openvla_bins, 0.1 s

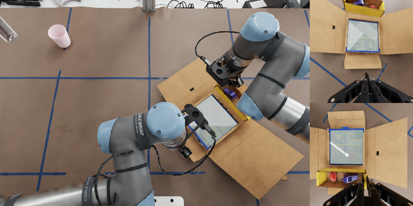R 261 -81 780, 0 35 94, -61 -74 28, 10. L 81 143 696, 20 35 92, 60 70 -40, 0. Camera 792, 1 -35 -94

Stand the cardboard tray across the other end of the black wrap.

128 130 133 128 128 128 0 128 128 128 128 128 128 0
